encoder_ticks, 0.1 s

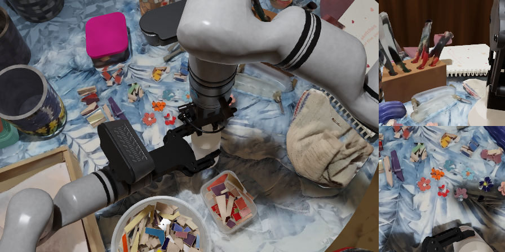R joints 76 110 -97 -65 -131 -112 233, 352 -51 176, 1 0 -100, -1 -100 0, 21. L joints -28 -107 120 59 64 47 -82, 348 -49 100, 18 -89 -42, -98 -20 0, 52. Camera 147 58 797, 32 -13 -94, -36 -93 0
2915,3302,941,1306,553,772,4699,21,1729,829,3417,2723,2780,2580,1114,52

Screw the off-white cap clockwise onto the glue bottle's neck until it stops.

2916,3302,943,1305,552,770,4699,38,1729,830,3417,2723,2780,2580,1115,62
